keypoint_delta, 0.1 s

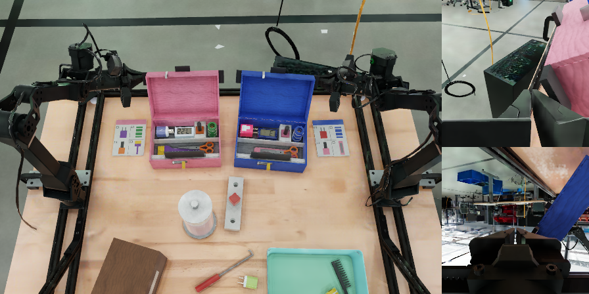R 278 894 632, -86 32 40, -42 -1 -91, 0. L -245 894 649, 88 32 34, 36 -1 -93, 0. Camera 1033, -1 91 42, 100 1 0

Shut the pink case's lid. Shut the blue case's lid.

R495458473504517493504517493 L503457472495516495496516495
